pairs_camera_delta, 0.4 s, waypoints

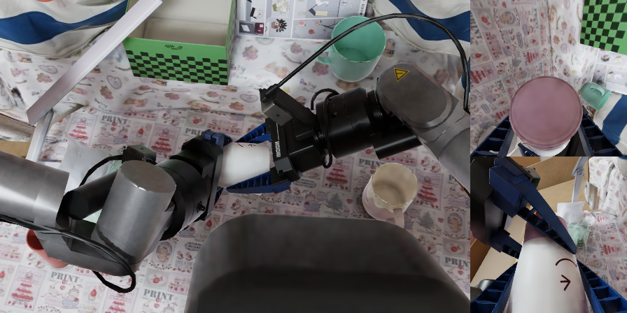R -1 19 901, -88 34 33, -3 -73 68, 76. L -17 12 896, 34 -22 92, 17 -94 -29, 70. Camera 1040, 0 -43 -90

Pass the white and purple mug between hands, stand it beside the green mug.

R: position x=+1 y=+0 z=+0 rotation rx=+0.2 ry=+0.3 rz=+0.0 grip=-41 | L: position x=+0 y=+0 z=+0 rotation rx=-0.2 ry=+0.1 rz=-0.3 grip=-33
